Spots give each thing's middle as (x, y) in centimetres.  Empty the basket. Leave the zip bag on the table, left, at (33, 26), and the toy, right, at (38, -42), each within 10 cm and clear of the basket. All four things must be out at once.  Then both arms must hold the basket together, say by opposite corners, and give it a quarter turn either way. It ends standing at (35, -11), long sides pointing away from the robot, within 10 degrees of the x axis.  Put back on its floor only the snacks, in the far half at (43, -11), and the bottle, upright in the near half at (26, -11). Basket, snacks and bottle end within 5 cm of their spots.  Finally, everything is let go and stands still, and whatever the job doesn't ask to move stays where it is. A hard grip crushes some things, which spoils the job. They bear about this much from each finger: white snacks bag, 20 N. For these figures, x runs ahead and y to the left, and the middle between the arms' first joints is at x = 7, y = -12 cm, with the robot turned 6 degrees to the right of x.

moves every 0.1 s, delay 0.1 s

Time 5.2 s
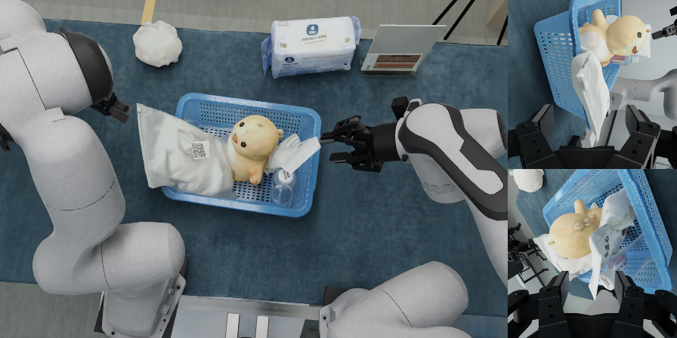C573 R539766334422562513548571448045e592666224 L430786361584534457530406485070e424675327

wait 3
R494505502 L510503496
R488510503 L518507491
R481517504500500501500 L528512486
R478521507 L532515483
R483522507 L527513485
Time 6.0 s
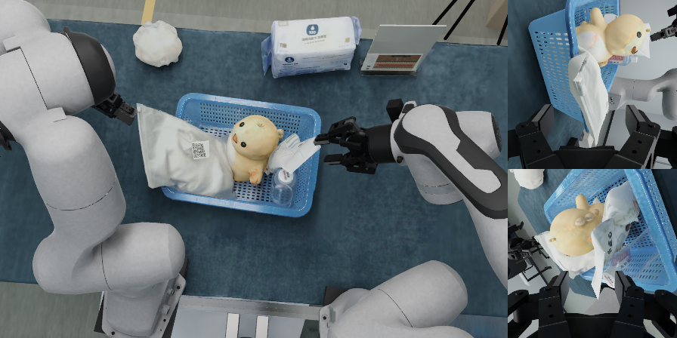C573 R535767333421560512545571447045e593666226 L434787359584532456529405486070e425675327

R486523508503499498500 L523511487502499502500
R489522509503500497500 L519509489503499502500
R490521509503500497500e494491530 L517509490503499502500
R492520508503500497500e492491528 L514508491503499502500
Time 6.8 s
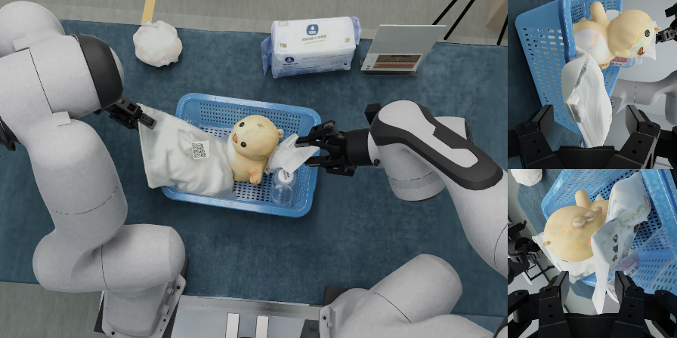C573 R527773334420558513544572447045e593663236 L444791355584532456529405487070e427673326

R496515508503500497500 L502504498503499501500
R498513509503500497500 L502503497503500501500
R500511508503500496500e491494516 L502501498
R502510508502499496500e491495514
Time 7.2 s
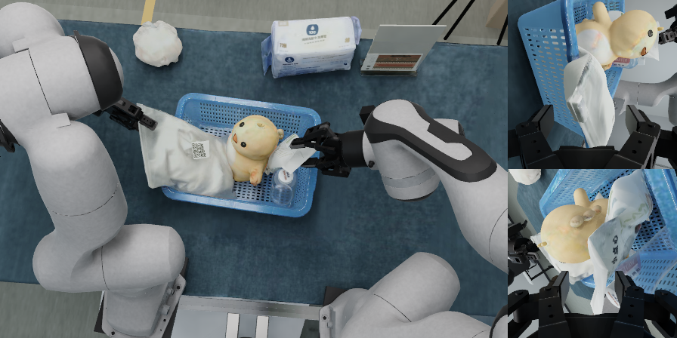C573 R525775335419558513544573447045e593663239 L444791354584534457530406486070e428673325

R503509508502499496500
R503508508503499496500
R503507508503499496500
R502506507502500497500
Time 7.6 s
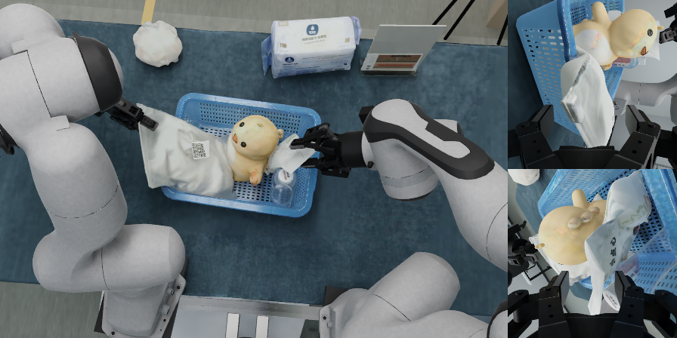C573 R525776335420559513545573448045e592662241 L444791354584534457530406484070e428672324

R502504505
R501503503
R501501502
hold
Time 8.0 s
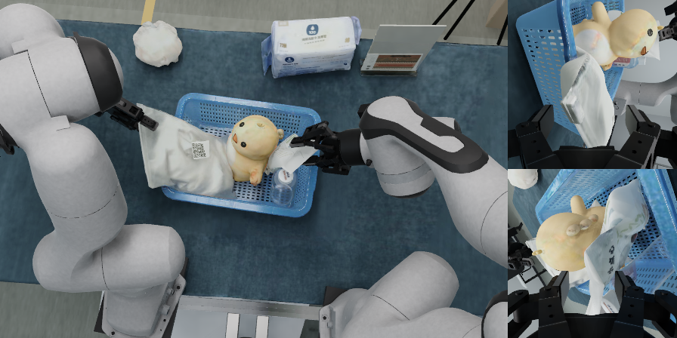C573 R525778336421560514547572449045e591662243 L444791354584534457530406484070e428672324

hold
hold
hold
hold
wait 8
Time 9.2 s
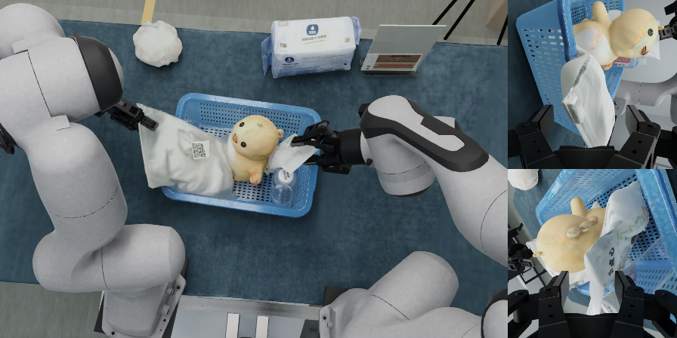C573 R525778337421560514546572449045e591662243 L444791354584534457530406484070e428672324

hold
hold
R500501498
R500501498
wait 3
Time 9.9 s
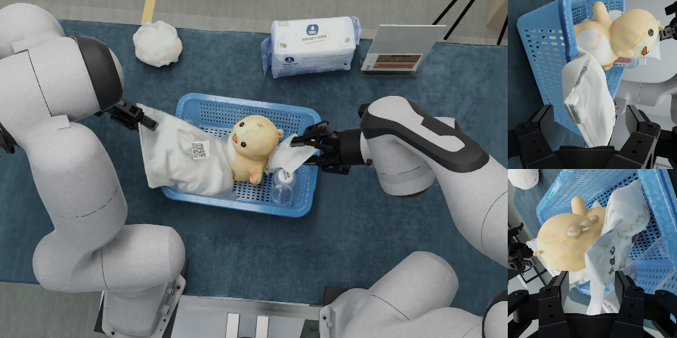C573 R525778337421560514546572449045e591662243 L444791354584534457531406484070e428672324

hold
hold
R501500500500500500474 L500500500500500500460
R501500500500500500474 L500500500500500500460
R501500500500500500477 L500500500500500500460
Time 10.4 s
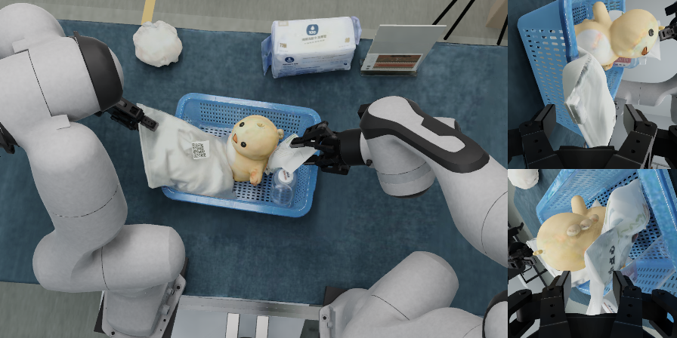C573 R525778336421560514546572449037e592662243 L444792354584534457531406484062e428672324

R501500500500500500487 L500500500500500500460
L500500500500500500460
L500500500500500500461
L500500499500500500467
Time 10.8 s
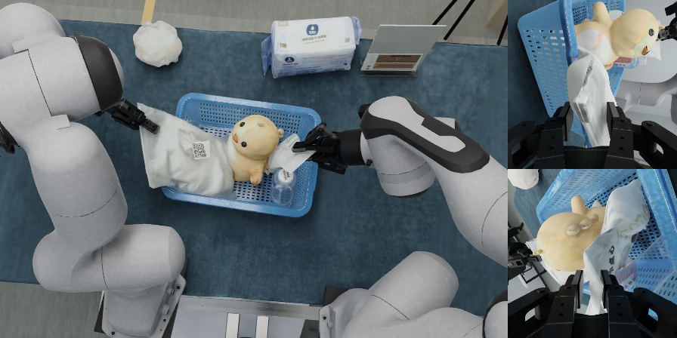C573 R525778336421560514546572449019e592662243 L444792354584534457531406484032e428672324

L500500499500500500468
L500500499500500500469
L500500499500500500469
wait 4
R500500500500499500493
R500500500500499500493
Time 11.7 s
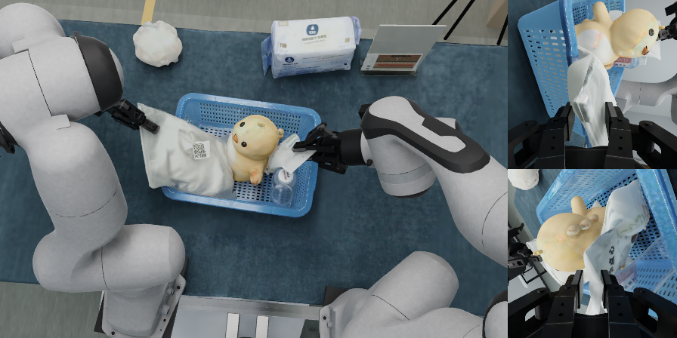C573 R525778336421560514546572449017e592662243 L444792354584534457531406484030e428672324

R500500500500499500495
hold
hold
hold
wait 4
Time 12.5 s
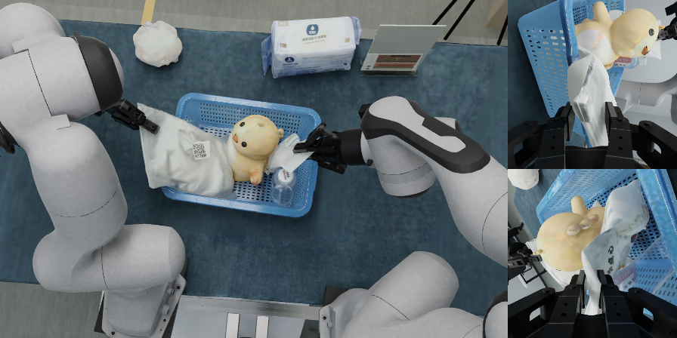C573 R525778336421560514546572449012e592662242 L444792354584534457531406484030e428672324

R503488500498500498500 L500486499
R505476499497500497500 L499473500
R510455499493501494500 L499454500
R512436500491502493500 L499436499
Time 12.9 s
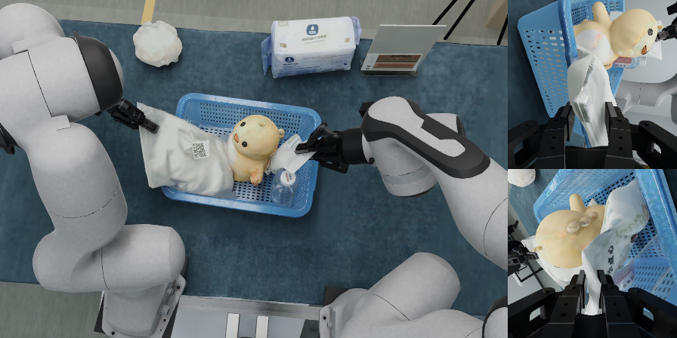C573 R526777336422562512549571449012e591662241 L444791354584535457531406484030e428672324

R513428502490505493500 L499424498
R513427502491507493500 L500419497
R513437502490513492500 L494420494
R512446501488518491500 L489424491
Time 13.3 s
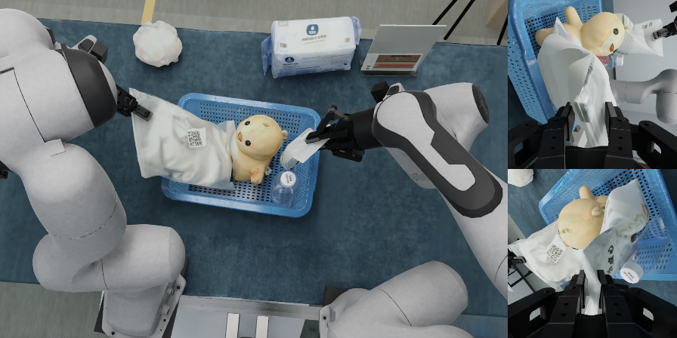C573 R531757336428569506554561442012e588664225 L443772356584534457530406483030e428665312

R514457503488520492500 L476443487
R516465505488521492500 L464461486
R516472506490518494500 L461475487497499501490
R519480509490518494500 L457485488497499500490
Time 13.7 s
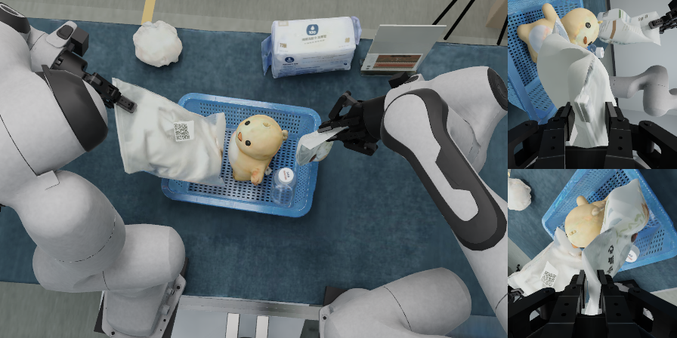C573 R535747336434575509548551429012e584666216 L438758353583535458530406481030e427660302

R522485512490518495500 L454490489
R522488513490517495500 L456492491
R523492515490517495500 L453494491497501499490
R524496517489518495500 L452495491497502499490
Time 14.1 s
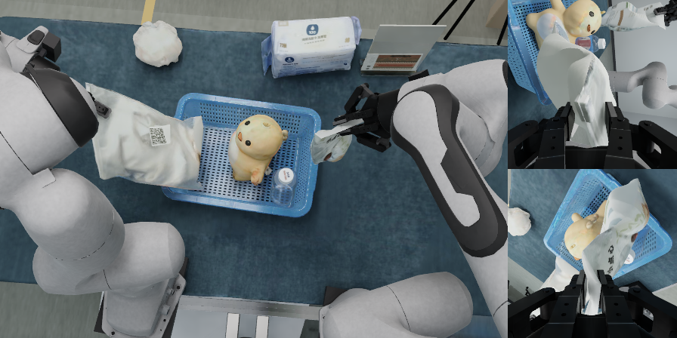C573 R542743338439579512538542417012e580666213 L426756350584536460532407483030e425660301

R523498518489517496500 L454495492497502499490
R524500519488517496500 L452496492498502499490
R525500520488518496500 L451496492498502499490
R523499519489517496500 L453497492497502498490
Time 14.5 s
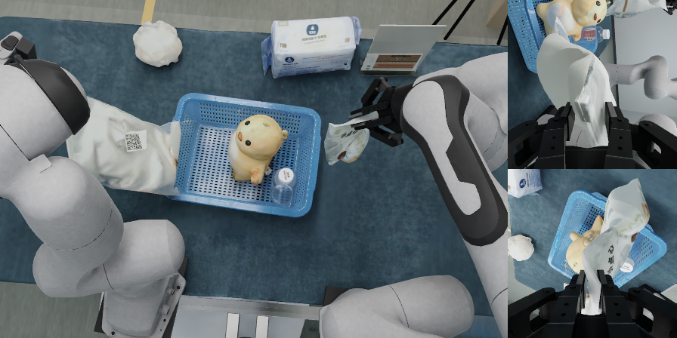C573 R551743341444582513524531408012e577664216 L412756347584536459532407483030e421663306

R524499520488517497500 L456507492497502498490
R525499521488518497500 L459517493497502498490
R523499520489516498500 L466521494497502498490
R524499520488517498500 L476529497497502498490
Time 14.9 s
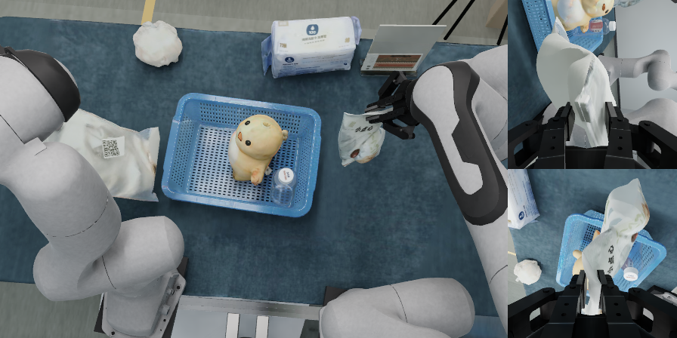C573 R559745345448585513510521403012e574661222 L400760344584537459532407483030e417666311

R524499520488517499500 L483536499497502498490
R523499520489516499500 L488537500
R525499521489517500500 L491542502
R526500522488518501500 L494544503
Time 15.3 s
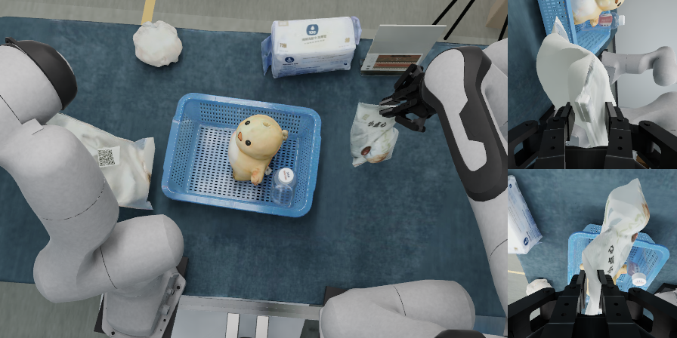C573 R566746348450586512497511401012e572659228 L396769343584535458531406484030e414671318

R524499521489517501500 L495540505
R527500523487519502500 L496538506
R530502525486521503500 L496536507
R533504527485523504500 L496533508
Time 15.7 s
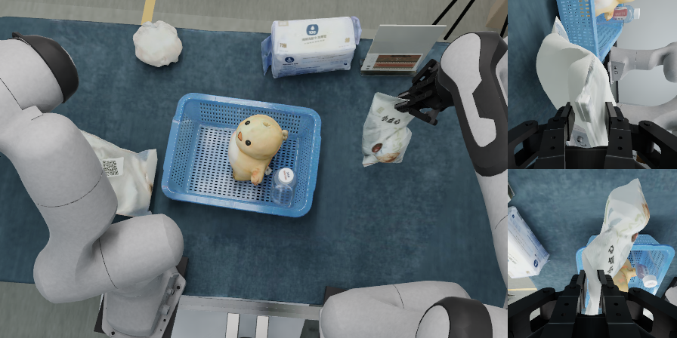C573 R575748351452587510479499402012e571657236 L396783341583534455531406485030e411678325

R534506530485524506500 L496531508
R532509531486525507500 L497521509
R531511532486525508500 L497511509
R529515531486525509500 L497503509
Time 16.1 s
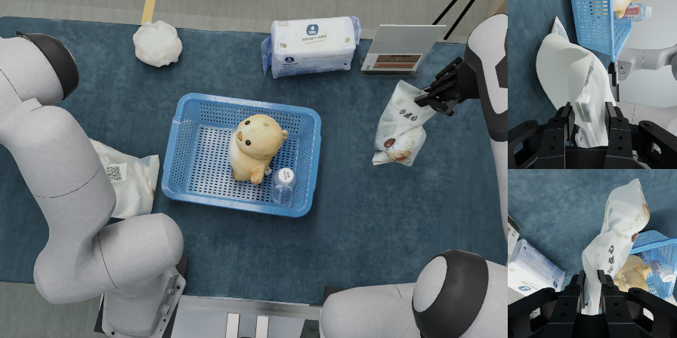C573 R586751356450586508458484410012e571656248 L395792341583534455531406485030e409683329

R528517531486525509500 L497500510502497500490
R527521531487525510500 L497499510502497500490
R525524530487525510500 L498499509502497500490
R522527528488525511500 L499500507
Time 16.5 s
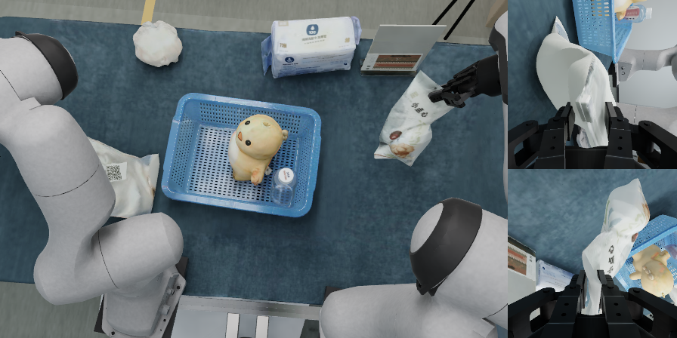C573 R595757360445583509443471423012e572657259 L395792342583534456530406485030e409683330

R520530527489524512500 L500500505
R515533525490524513500 L501500503
R513535523490525513500
R509537521491525514500
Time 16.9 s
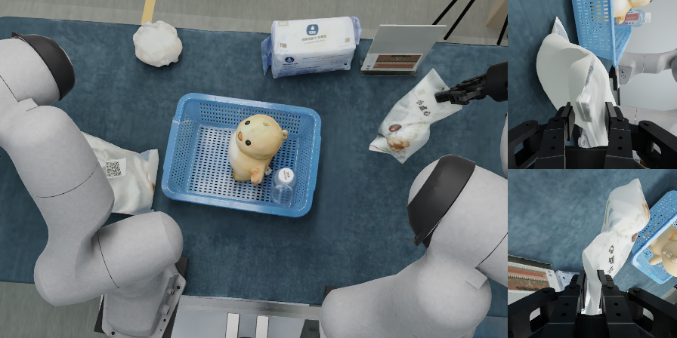C573 R602768364438577515430455445012e573661274 L394792343584534458530406484029e408684329

R505538519491525514500
R502538517492525515500e512518533
R500539515493525515500e513518529
R498539514494525516500
